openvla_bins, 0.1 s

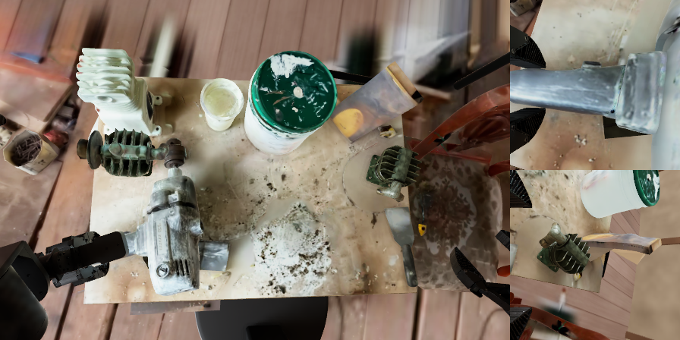R 445 138 667, -32 -66 68, 94 -27 19, 105. L -364 196 761, -4 14 99, 32 94 -12, 48. Camera 859, 12 -17 -98

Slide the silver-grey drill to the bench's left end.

128 128 128 128 128 128 255 129 129 128 128 128 128 18
